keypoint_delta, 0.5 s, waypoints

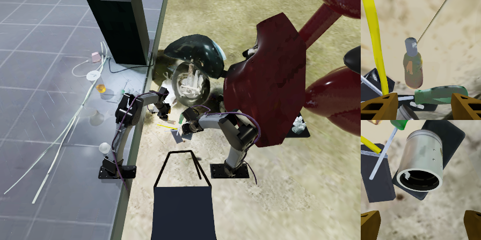R 76 909 406, -11 96 27, 96 3 26, 74. L -86 961 536, 31 95 -5, 22 -3 97, 46. Camera 896, 0 89 46, 100 -1 0

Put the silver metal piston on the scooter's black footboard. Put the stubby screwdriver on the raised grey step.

R493502510500500511509494513 L503507494504501495501496486
